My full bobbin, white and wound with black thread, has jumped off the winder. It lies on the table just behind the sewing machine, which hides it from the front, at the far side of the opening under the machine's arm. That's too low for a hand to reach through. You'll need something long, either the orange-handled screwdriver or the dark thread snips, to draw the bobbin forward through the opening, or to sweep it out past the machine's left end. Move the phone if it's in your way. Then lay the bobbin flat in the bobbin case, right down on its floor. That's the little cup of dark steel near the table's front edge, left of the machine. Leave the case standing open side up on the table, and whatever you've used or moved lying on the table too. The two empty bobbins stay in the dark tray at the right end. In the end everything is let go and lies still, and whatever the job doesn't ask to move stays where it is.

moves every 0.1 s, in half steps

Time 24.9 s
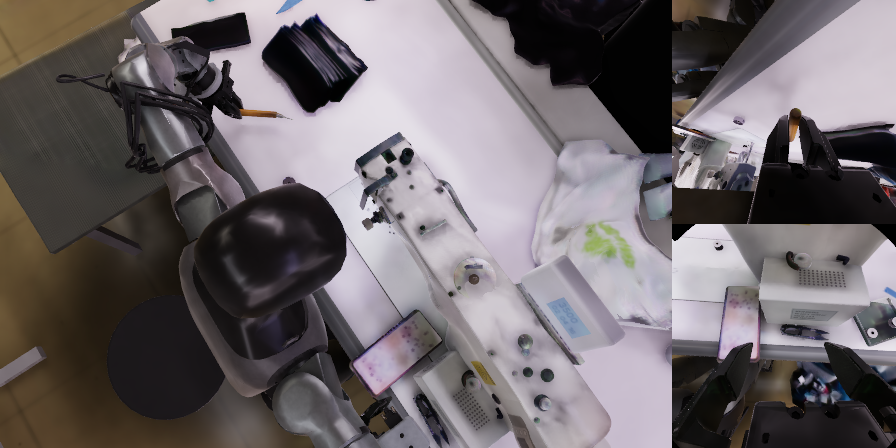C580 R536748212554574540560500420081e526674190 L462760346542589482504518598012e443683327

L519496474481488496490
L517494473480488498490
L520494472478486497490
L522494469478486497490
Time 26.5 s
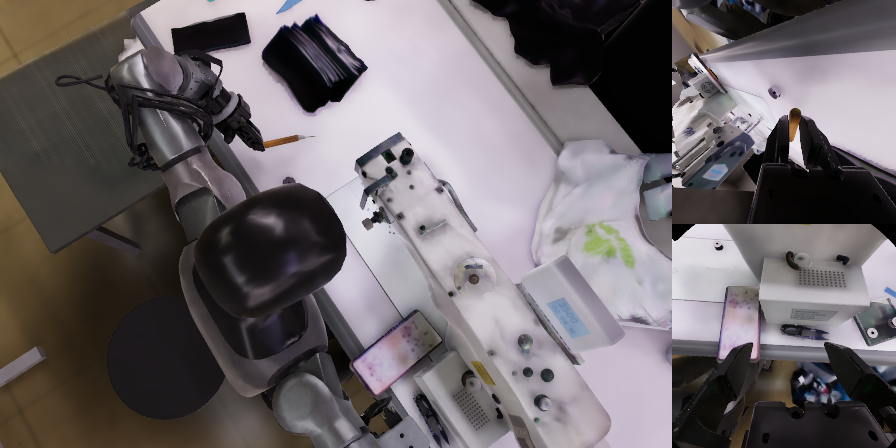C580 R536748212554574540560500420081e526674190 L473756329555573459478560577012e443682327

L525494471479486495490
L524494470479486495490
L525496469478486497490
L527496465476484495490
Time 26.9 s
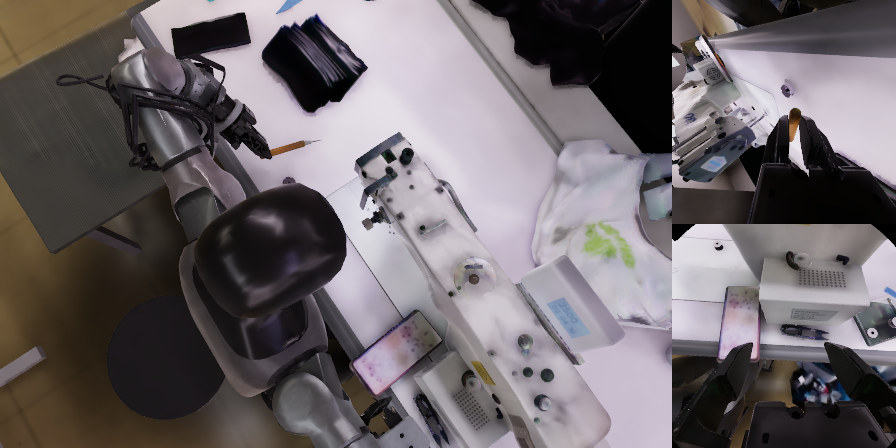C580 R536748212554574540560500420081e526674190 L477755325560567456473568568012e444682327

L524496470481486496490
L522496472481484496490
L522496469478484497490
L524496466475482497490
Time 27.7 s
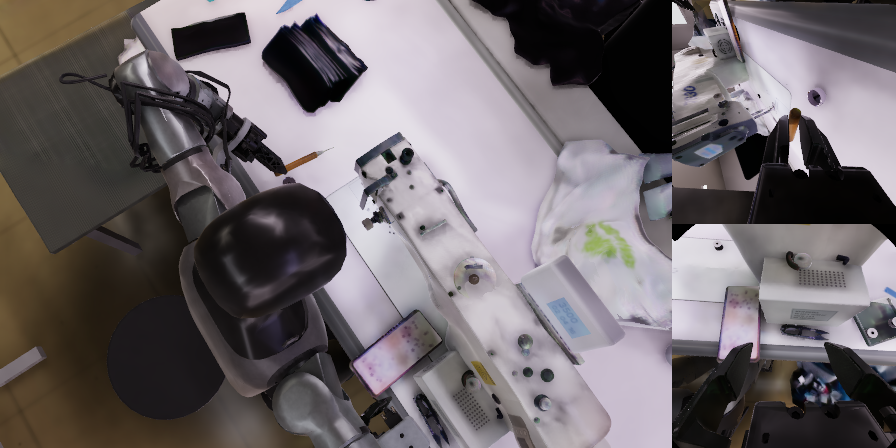C580 R536748212554574540560500420081e526674190 L483754317570557456464581547012e444684327

L521496471480484498490
L522496472481484496490
L524496470480482498490
L528496468478480497490
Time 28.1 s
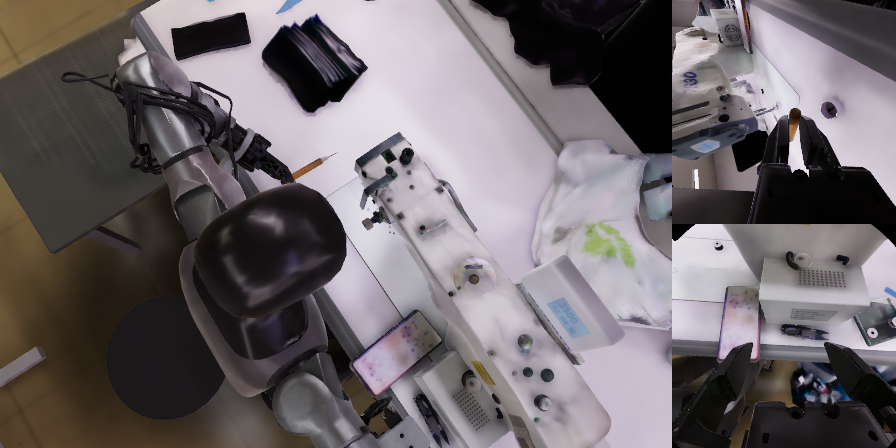C580 R536748212554574540560500420081e526674190 L487754313575552458460585534012e444685328

L521496473482484497490
L523496475482482497490
L524496473480480498490
L528496468477478498490
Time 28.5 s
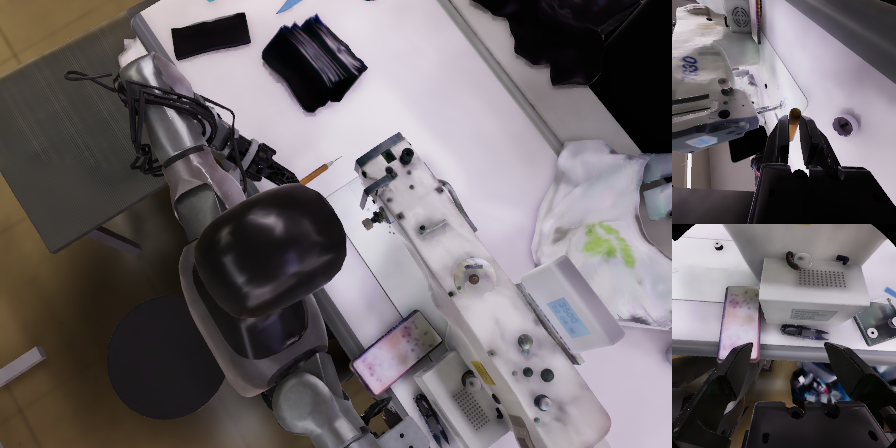C580 R536748212554574540560500420081e526674190 L490754310579547462458588522012e444687328

L521496473482482497490
L521494473482482497490
L524496473481480499490
L528494468478478499490
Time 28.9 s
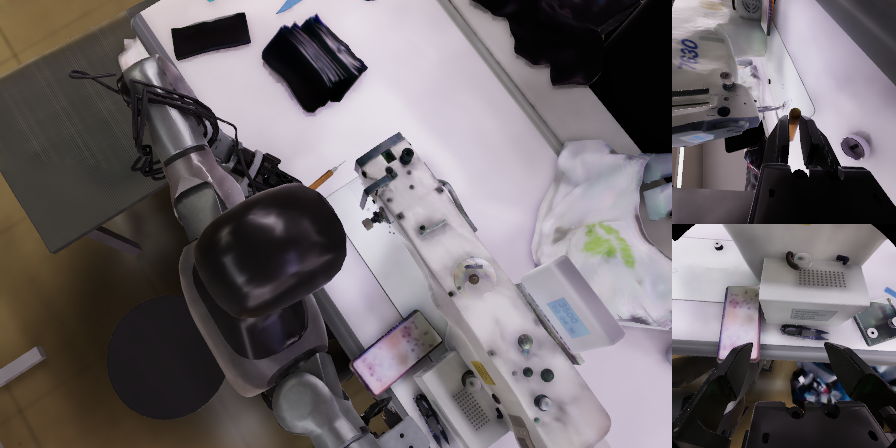C580 R536748212554574540560500420081e526674190 L493754306584544467457590509012e445689328

L522496476484482498490
L520496475484482498490
L521496473481482499490
L522494472480480498490
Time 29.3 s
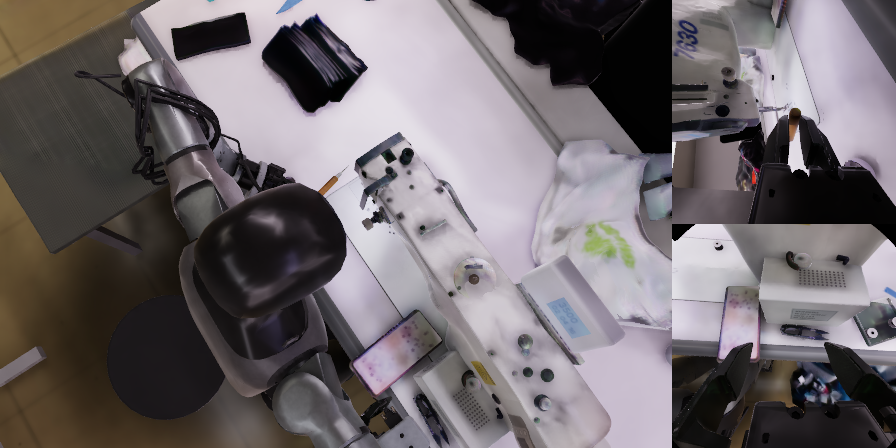C580 R536748212554574540560500420081e526674190 L497754303587541473457590497012e445692329

L522494476481482499490
L519494477484484498490
L518494478486486500490
L516494477486486500490
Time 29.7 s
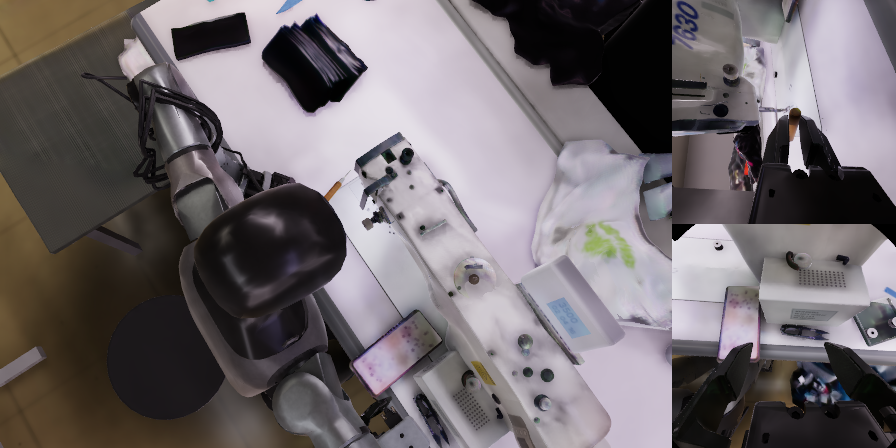C580 R536748212554574540560500420081e526674190 L499754300589539478457589487012e446696329

L518494478487488498490
L517494480487488498490
L516492482487490498490
L512492484490492497490
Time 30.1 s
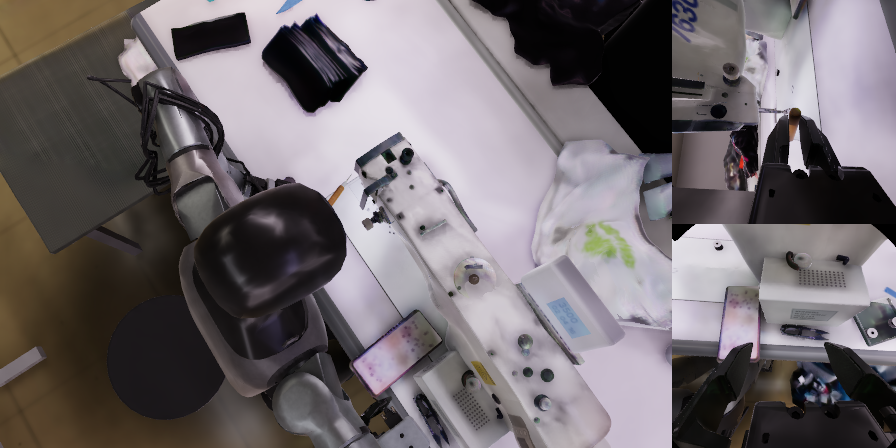C580 R536748212554574540560500420081e526674190 L501754298591539482458589480012e446699329

L512492484490494497490
L512492484490494497490
L513492482490492497490
L510492483490492497490
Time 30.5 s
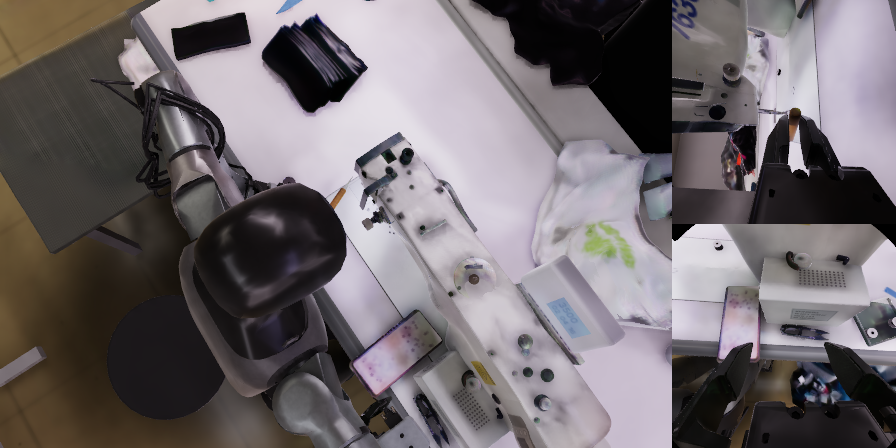C580 R536748212554574540560500420081e526674190 L502754297591538485459588476012e446701328

L509492484490494497490
L510490485491494496490
L512490484491494496490
L512490484491494496490
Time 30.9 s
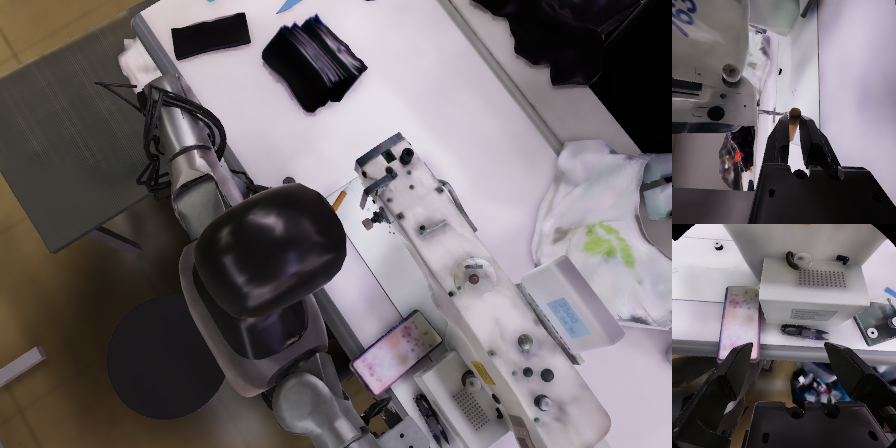C580 R536748212554574540560500420081e526674190 L503754296592538487460587472012e447703328

L510490485490494497490
L510490485490494497490
L510490485490494497490
L510490485491494496490
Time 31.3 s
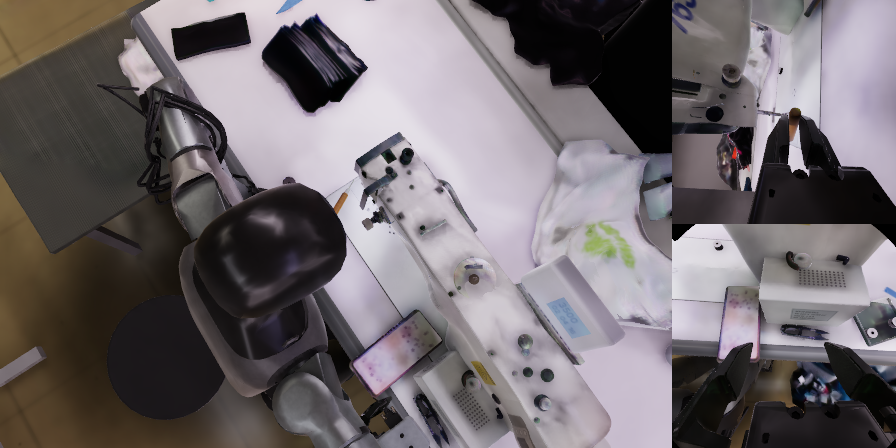C580 R536748212554574540560500420081e526674190 L504754295592538489461587469012e447704328

L510490485491496496490
L509490484491496496490
L506490487492498497490
L506490487492498497490
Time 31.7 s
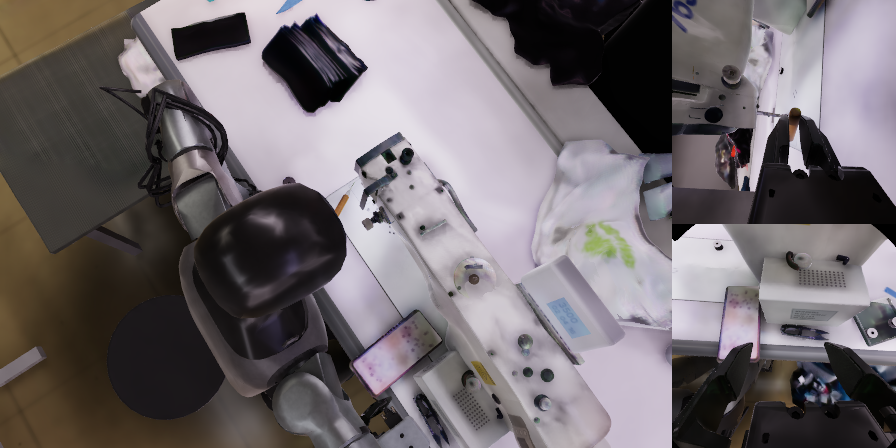C580 R536748212554574540560500420081e526674190 L505754294592537490462586467012e447706327

L505490489493500495490
L505490489495500497490
L505490489495500497490
L503492492
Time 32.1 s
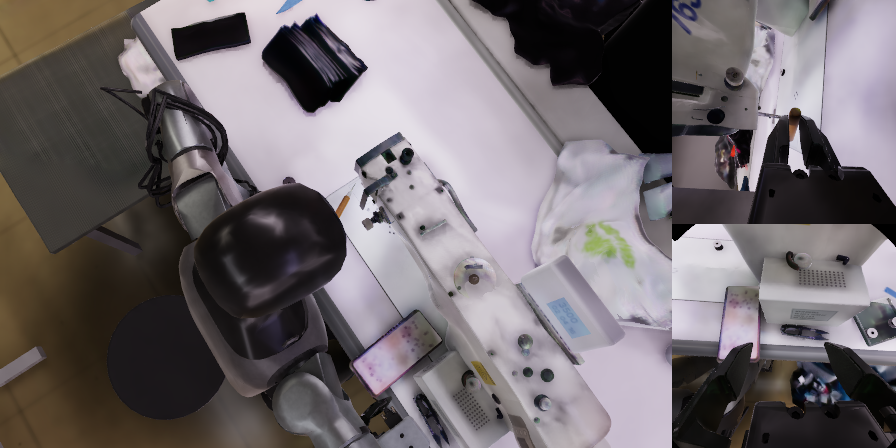C580 R536748212554574540560500420081e526674190 L505753294593536490462586465012e447706327

L502496494
L501496496
hold
hold
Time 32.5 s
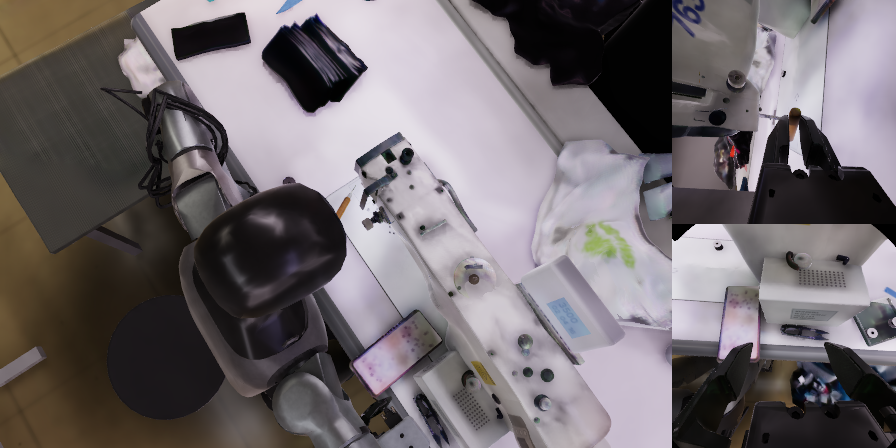C580 R536748212554574540560500420081e526674190 L505753293593536490463586464012e447706327

hold
hold
L503498490496506499490
L506496477491510499490
L510494468488514499490
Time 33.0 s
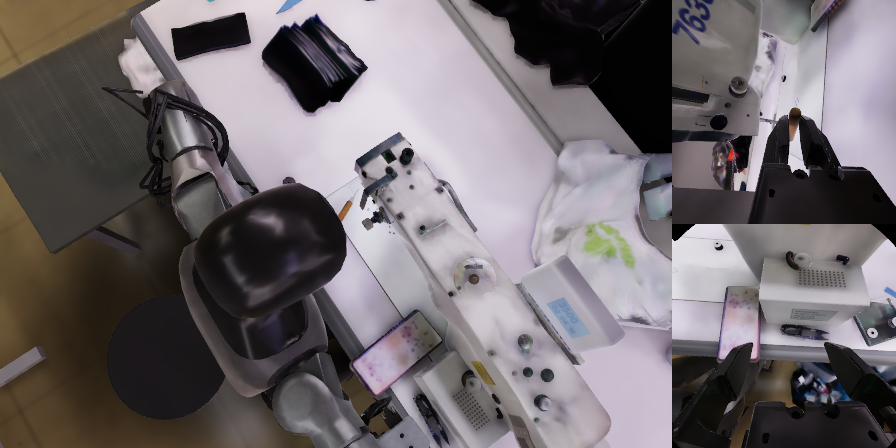C580 R536748212554574540560500420081e526674190 L506752291593534485463585463012e448706327

L510496465488516499490
L508496471491514499490
L508496471490514497490
L509496470490514497490
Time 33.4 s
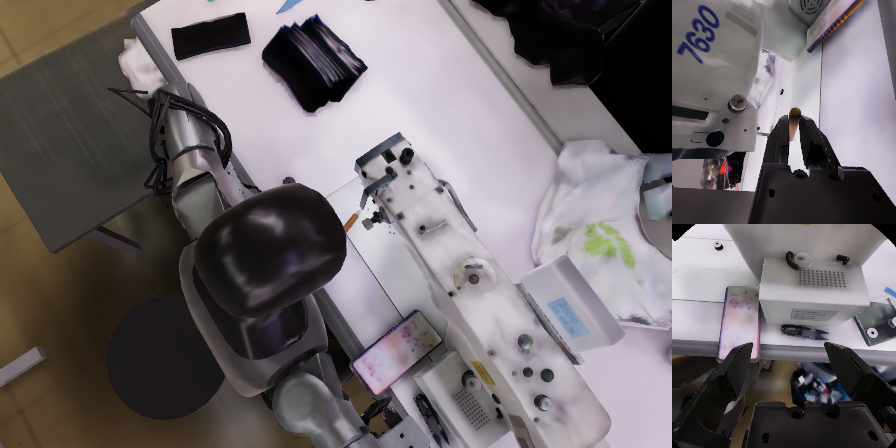C580 R536748212554574540560500420081e526674190 L508751286592532476461583461012e449707328

L512496466490516497490
L512496466488516499490
L509498474491514499490
L513498478491510499490
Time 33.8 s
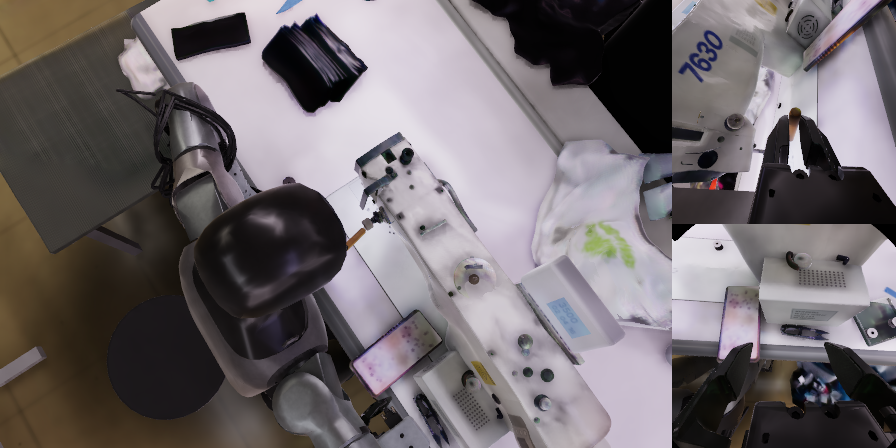C580 R536748212554574540560500420081e526674190 L510750281590528466459582460012e452709328

L519500480490508497490
L525500479490506497490
L526500481490504497490
L527500480491504496490
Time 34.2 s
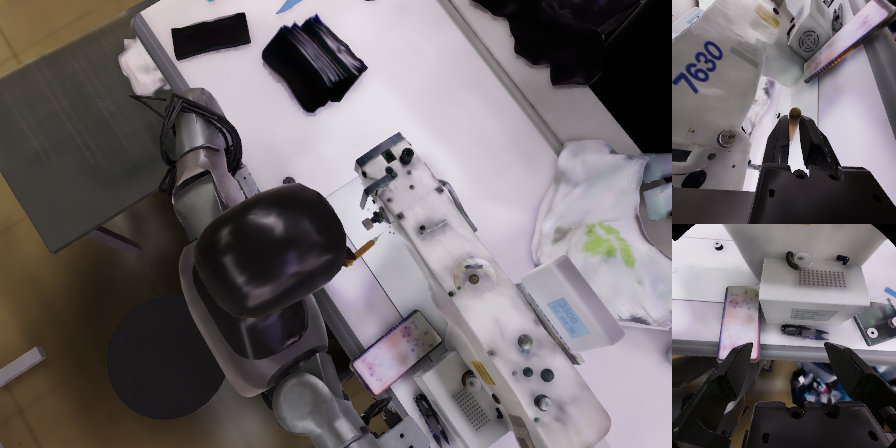C580 R536748212554574540560500420081e526674190 L514749276589524461459580456012e455713327

L526500484492504497490
L528502488492502497490
L530502492492498497490
L533502492493496495490
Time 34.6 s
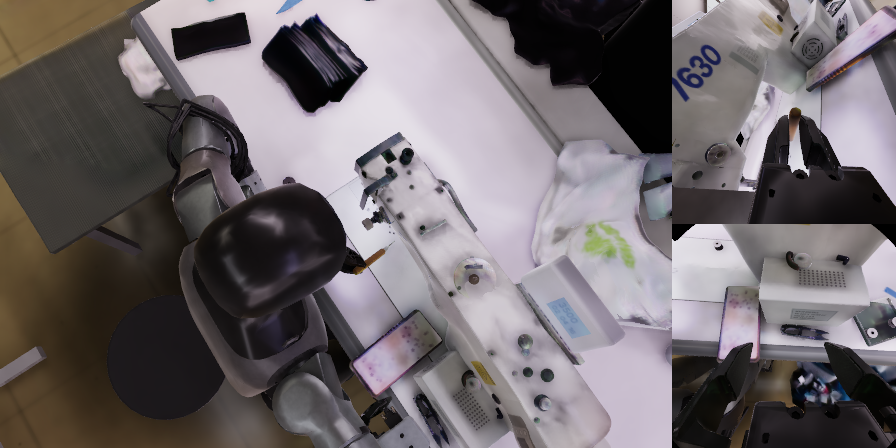C580 R536748212554574540560500420081e526674190 L518750273589519459461579453012e458716325

L536500494493494495490
L538500495495492494490
L540500496495492494490
L538500498496492495490
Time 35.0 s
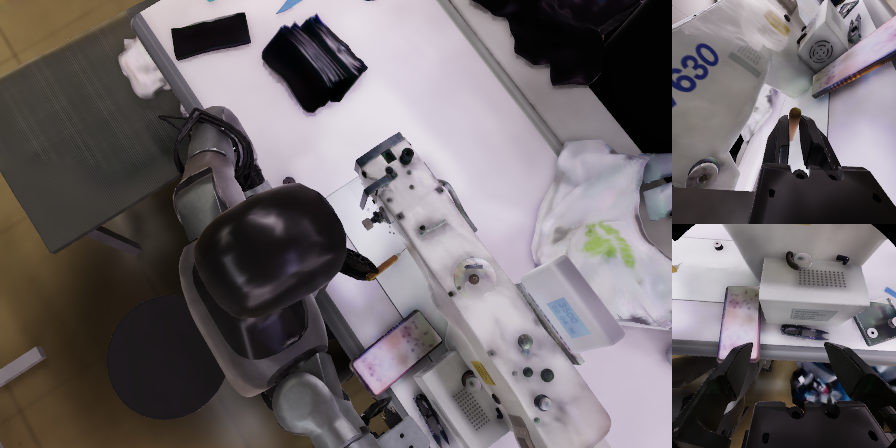C580 R536748212554574540560500420081e526674190 L524750271591515460465578448012e461721323

L529500501497494498490
L530500502497494498490
L536500501496492495490
L540498499495490494490
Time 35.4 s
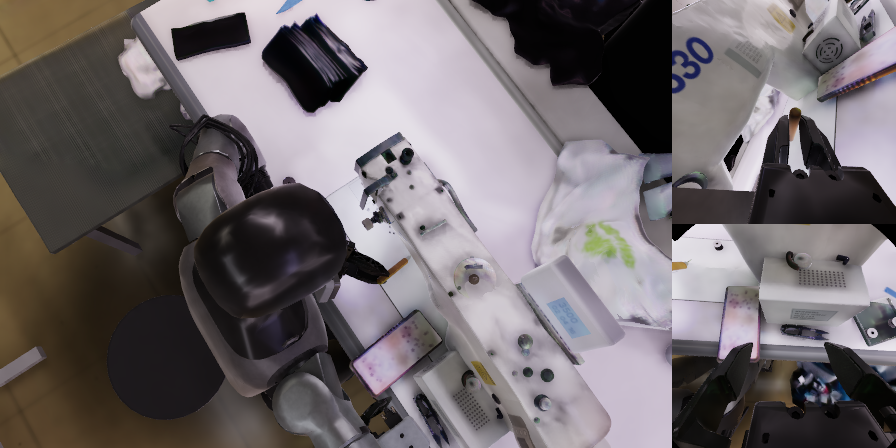C580 R536748212554574540560500420081e526674190 L528750269592512463468577445012e464724320

L540498502496490495490
L540498502496490495490
L540498502496490495490
L539498503496490495490
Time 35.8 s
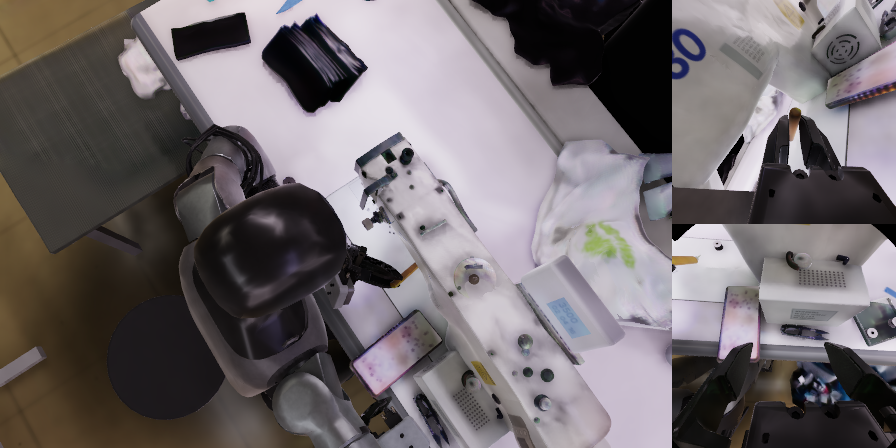C580 R536748212554574540560500420081e526674190 L534751268594509467472577442012e467727317

L537498504496490495490
L528496505497492498490
L527494507497492498490
L527494507498492499490
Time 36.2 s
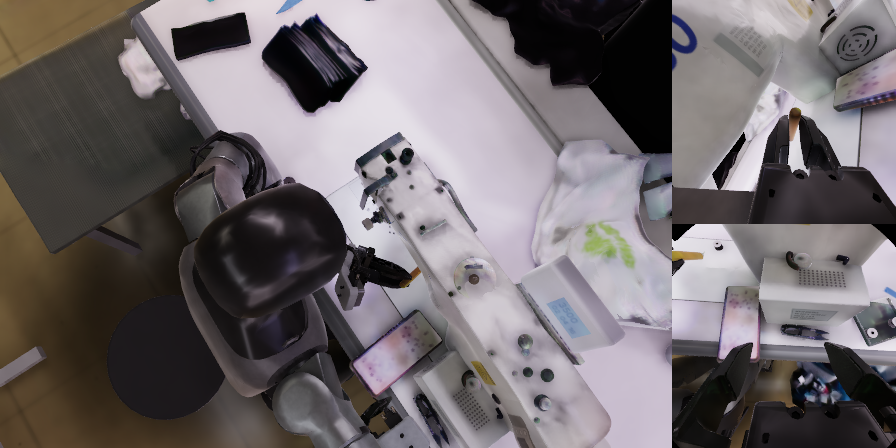C580 R536748212554574540560500420081e526674190 L538751268595507471476576440012e469728315

L529496508500490497490
L529494508500492497490
L527494510500492497490
L524494507500492500490
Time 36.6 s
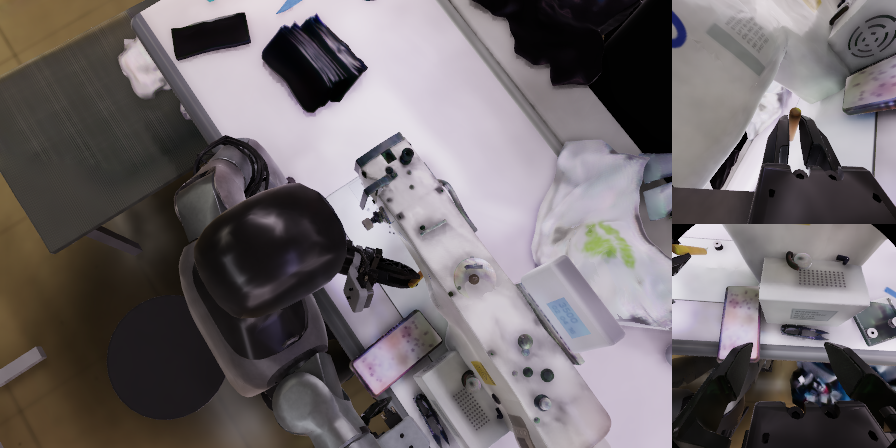C580 R536748212554574540560500420081e526674190 L541751269596507474478576439012e471729313

L523494506500492500490
L521494508498494499490
L520494507498494499490
L518494506
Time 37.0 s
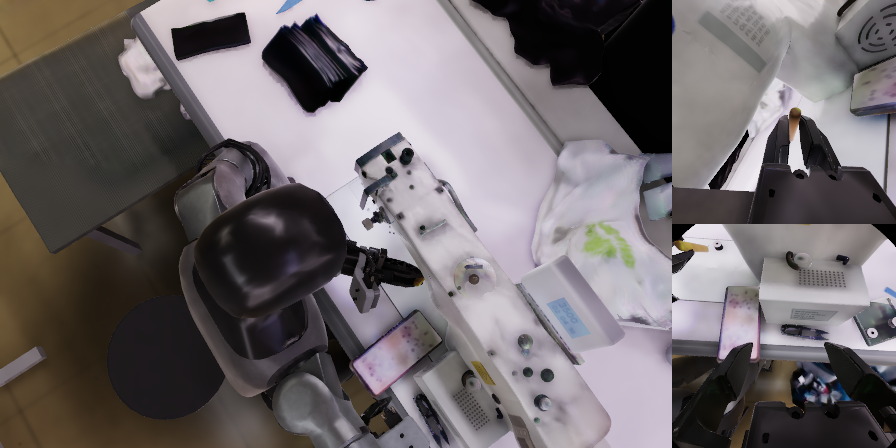C580 R536748212554574540560500420081e526674190 L543751269597507477480576438012e472730312

L518492503
L518494506498496499490
L517494504498494499490
L517494504
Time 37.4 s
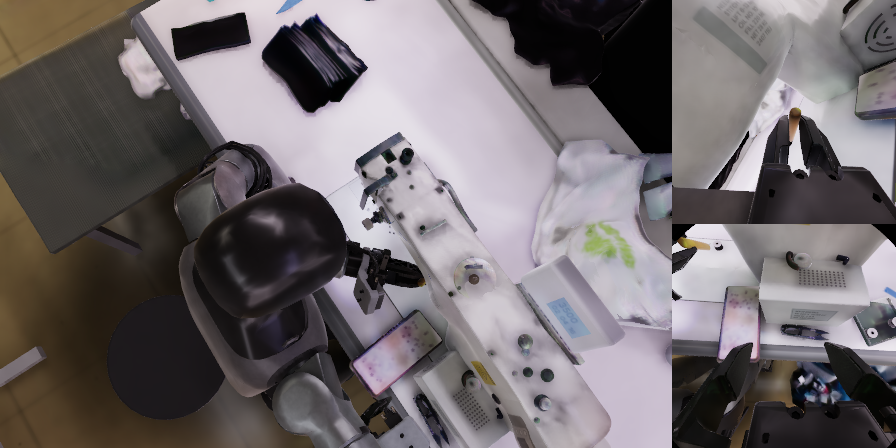C580 R536748212554574540560500420081e526674190 L545751269598507479481576438012e473730311

L517494504
L517494504498496499490
L517492504
L517492504500494497490
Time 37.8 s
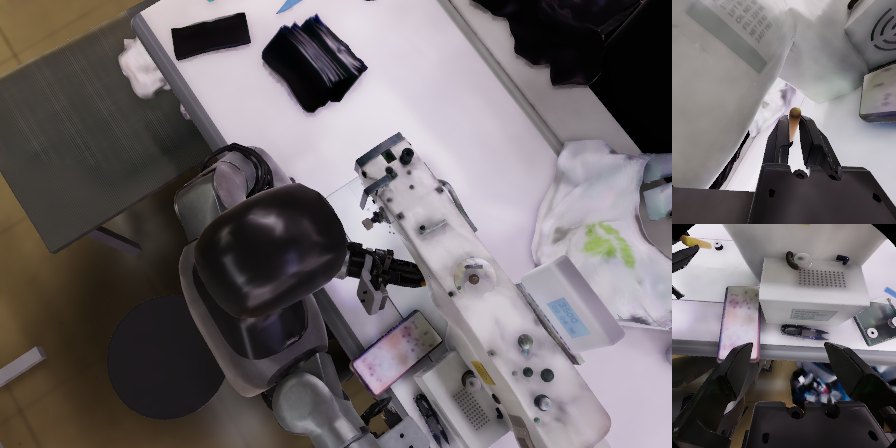C580 R536748212554574540560500420081e526674190 L546751269598507481482576438012e474731310

L518492506
L518492506
L515494506
L512492504
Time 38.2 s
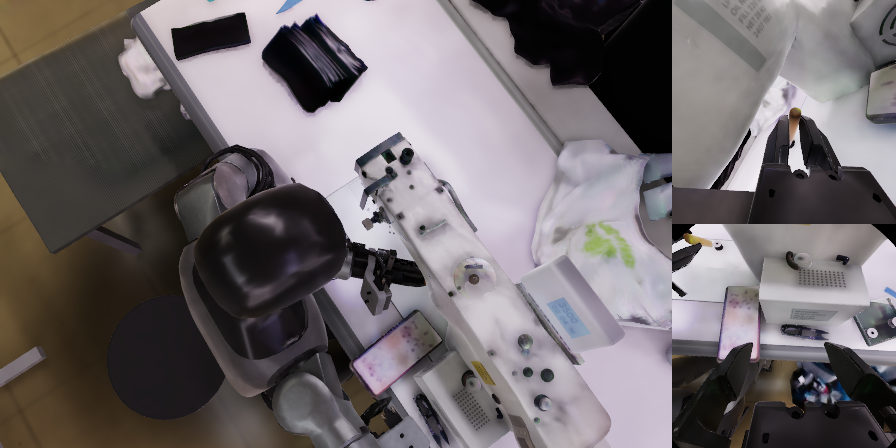C580 R536748212554574540560500420081e526674190 L547751270598507482483577438012e475731310

L510490503
L509490501
L509490501
L509490501
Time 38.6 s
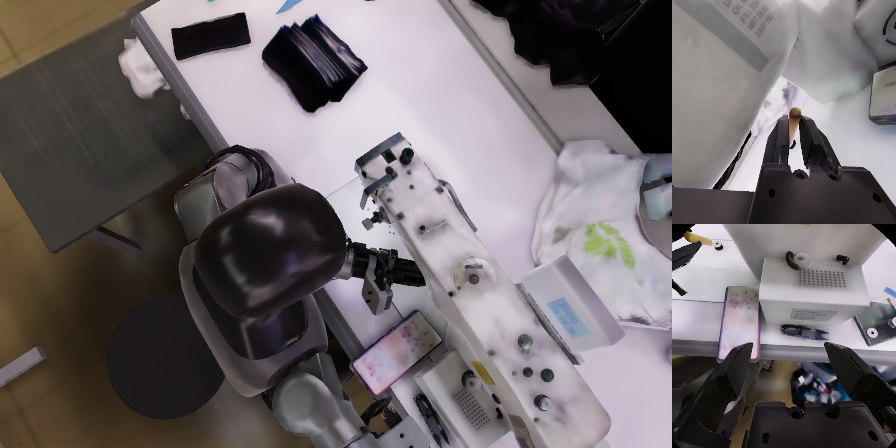C580 R536748212554574540560500420081e526674190 L548751270598506483484577438012e475731310

L507494500
L503496500
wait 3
L502504501
L502506501
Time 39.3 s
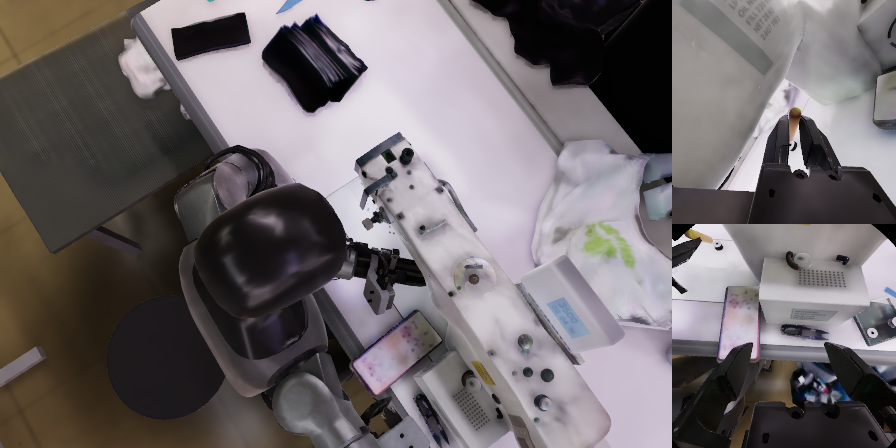C580 R536748212554574540560500420081e526674190 L549750270598506483484576437012e475731309

L502510501
L503508500
L503508500
L503508500
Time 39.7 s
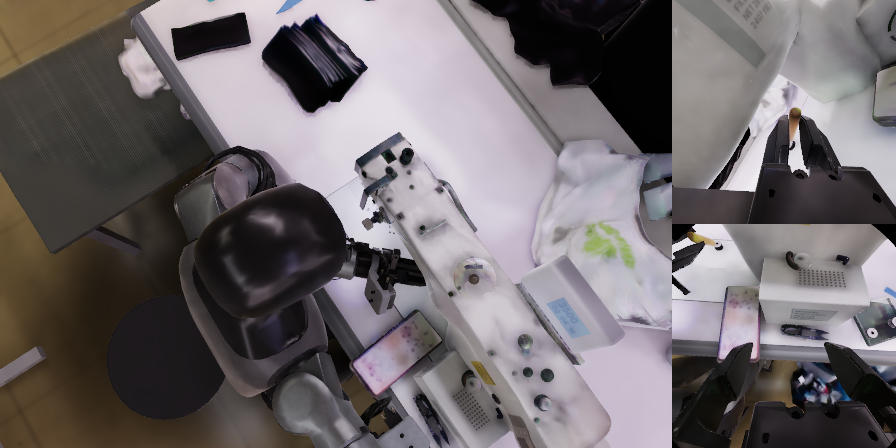C580 R536748212554574540560500420081e526674190 L549752270598506482484576437012e476731309

L503508500
L503508500
L500504500
L500504500
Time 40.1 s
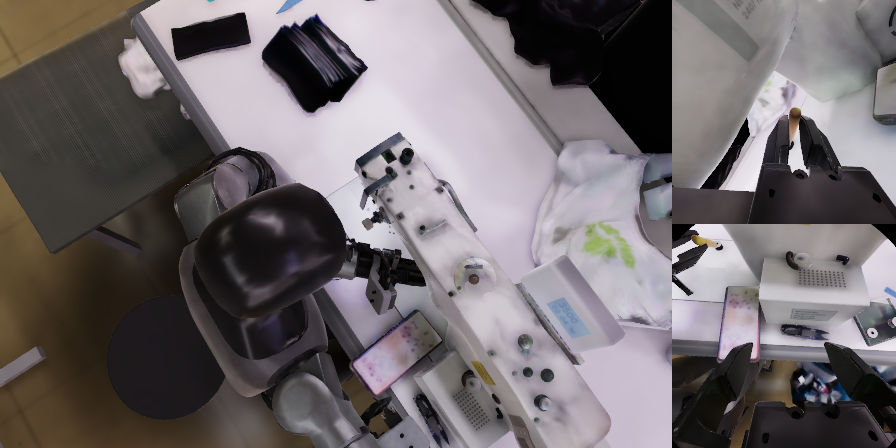C580 R536748212554574540560500420081e526674190 L549753270598506483484576437012e476731308

L500506500
L500510500
L498510499
L497508498
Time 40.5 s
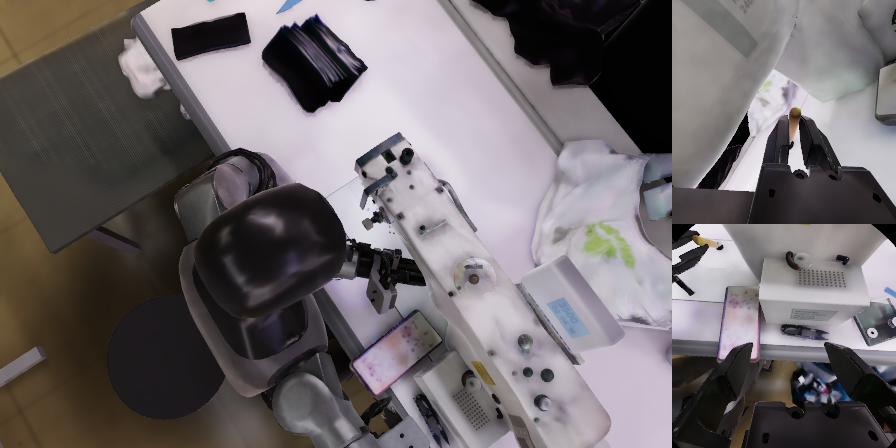C580 R536748212554574540560500420081e526674190 L550753270598505483485576437012e476731308

L497508498
L497508498
L497508498
L497508498
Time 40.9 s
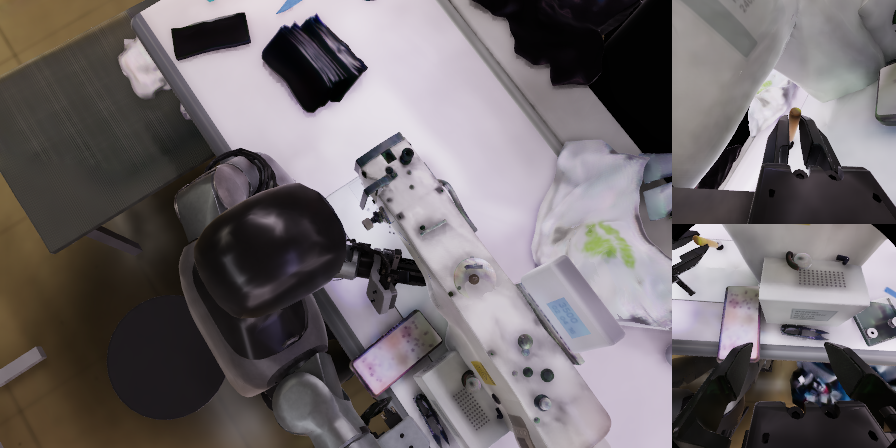C580 R536748212554574540560500420081e526674190 L550753270598505483486576437012e476731308

L497508498
L497506498
L497506498
L498504499
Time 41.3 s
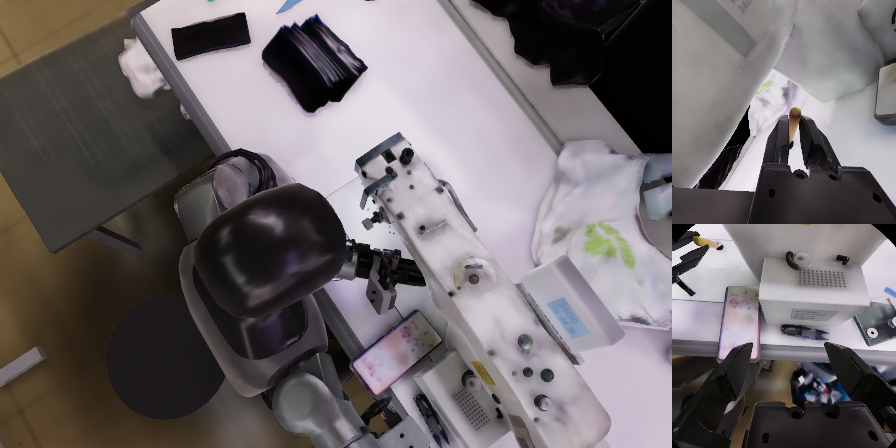C580 R536748212554574540560500420081e526674190 L550753270598504483486576437012e476732308

hold
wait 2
L493500495499498502490
L490500490498498503490
L486498485497498505490
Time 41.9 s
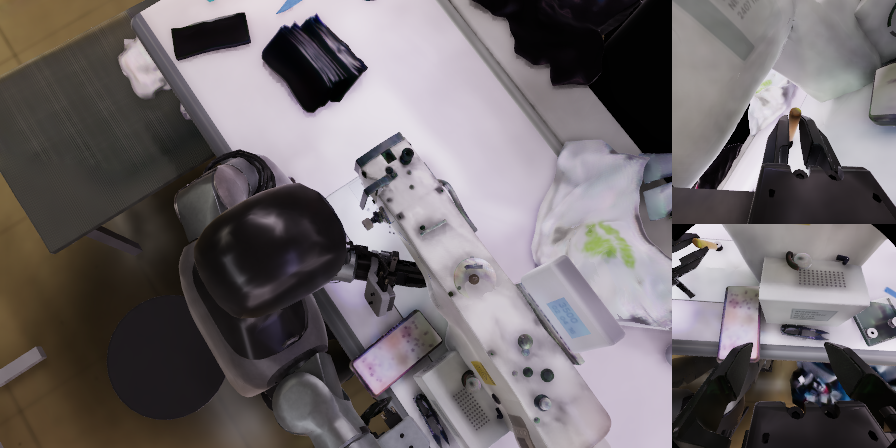C580 R536748212554574540560500420081e526674190 L549753270599505484486576436012e475732307

L486496482
L480494483497506508490
L474492484499510512490
L470488484498512513490
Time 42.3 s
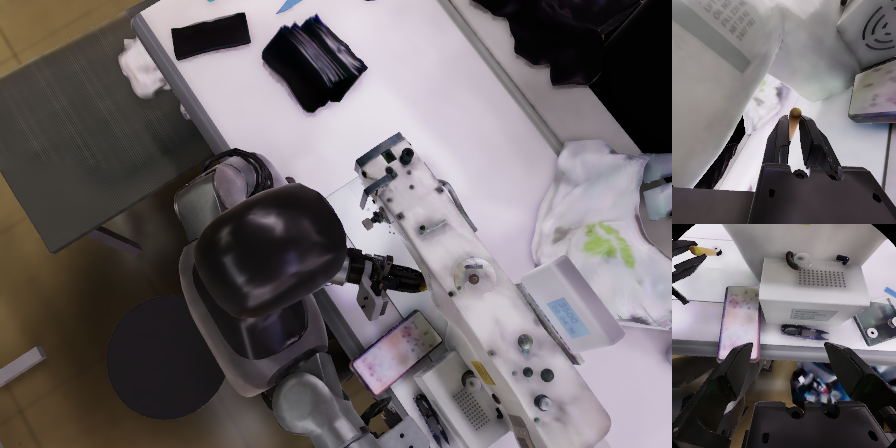C580 R536748212554574540560500420081e526674190 L545753267598511481479575437012e473732308

L470488486500510514490
L480490491499508509490
L479490492499508509490
L476492493499508509490
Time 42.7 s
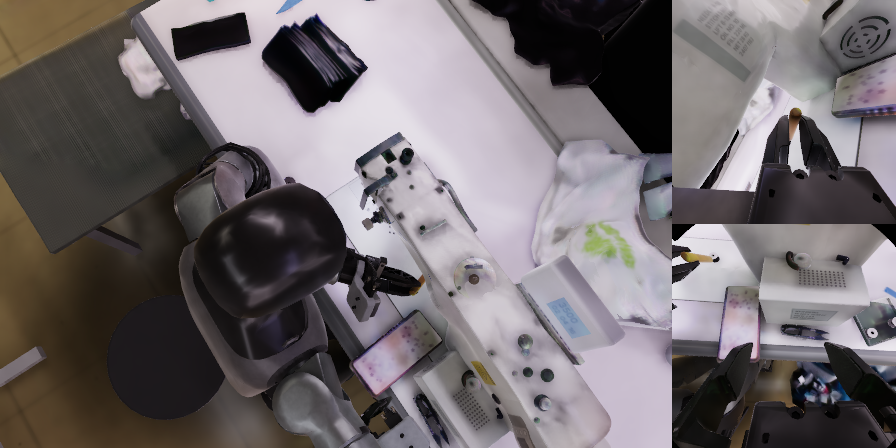C580 R536748212554574540560500420081e526674190 L540752265595519476470573438012e472731311

L482490494498506506490
L479492495498506506490
L473492496500508507490
L468492497500508507490
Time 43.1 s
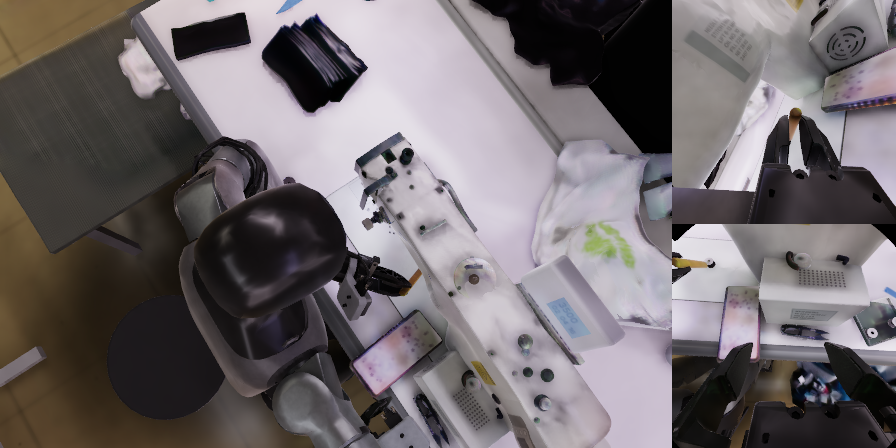C580 R536748212554574540560500420081e526674190 L536752265593524472464571440012e470730313

L466492496500508507490
L476492495499506504490
L477492498500506503490
L473494503500504503490
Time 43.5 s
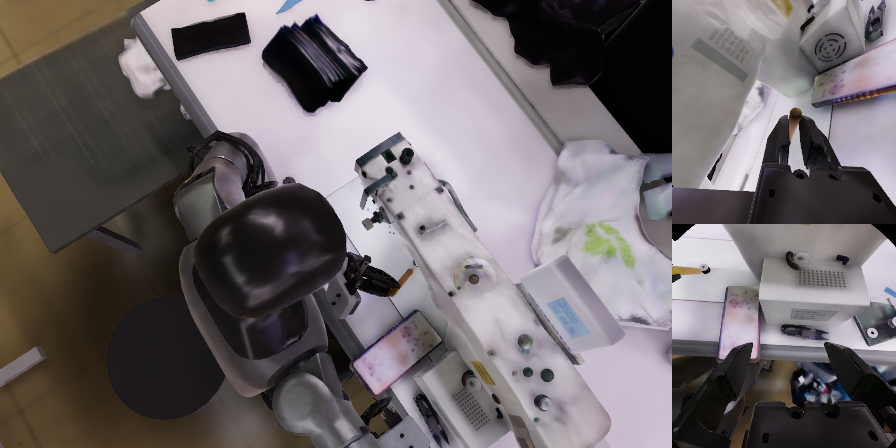C580 R536748212554574540560500420081e526674190 L531752265591528469459570442012e468728316

L468494507502504504490
L468494507502504504490
L475494504
L476494510
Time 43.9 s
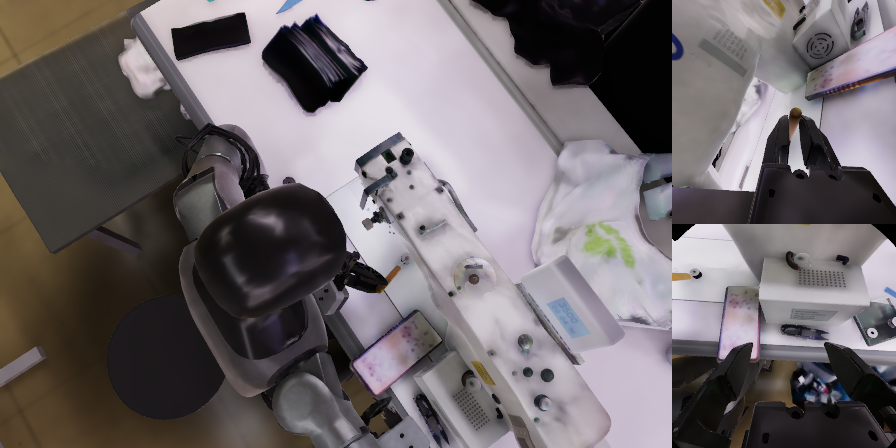C580 R536748212554574540560500420081e526674190 L526751266589531467455569443012e464726318

L475494514500500500490
L473494517500500503490
L473494517
L472496519500498503490
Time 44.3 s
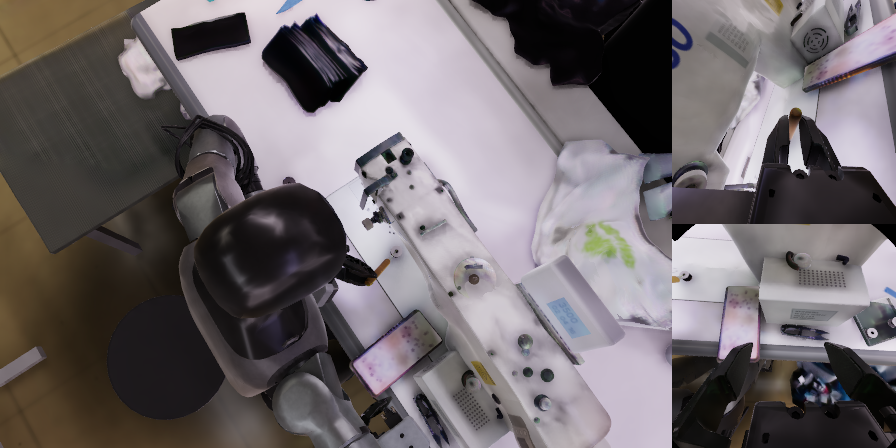C580 R536748212554574540560500420081e526674190 L521751269589533468454569444012e460723321

L478496514
L481496516500496500490
L481496520
L478496524500494500490
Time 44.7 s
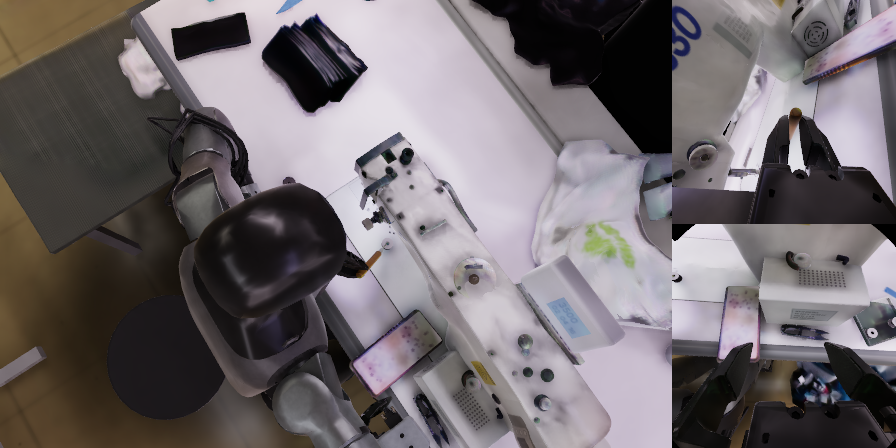C580 R536748212554574540560500420081e526674190 L518751273589534470454569443012e457720323

L477496525
L478496524500494500490
L482496519
L483494517500494500490
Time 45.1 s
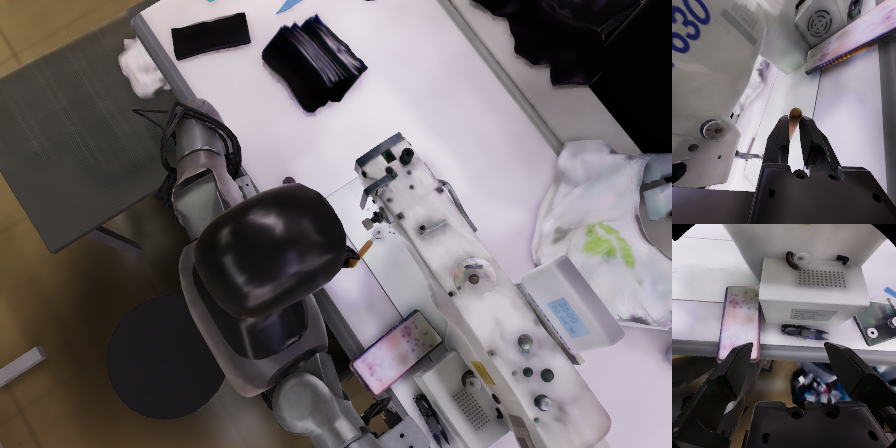C580 R536748212554574540560500420081e526674190 L514751277590535473456569442012e453716325

L479496522
L477496525500494500490
L478494524500494500490
L480496525500492500490
